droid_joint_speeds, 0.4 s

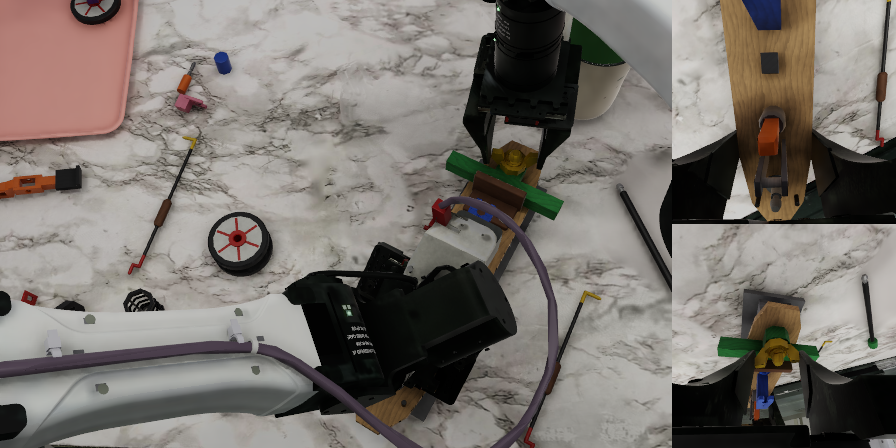R joints 26 130 117 -81 8 37, 363 -143 91, -2 -15 -99, -21 -97 15, 48. L joints -71 101 59 -18 -19 -36, 173 -44 44, 48 -31 -82, -49 -87 5, 70. Camera 1 -1 697, 41 6 -91, 4 -100 -5

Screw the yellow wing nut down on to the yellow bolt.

[0.01, 0.00, 0.01, 0.01, -0.03, 0.02, 0.80, -0.01, 0.00, -0.01, 0.00, -0.01, -0.01, 0.35]
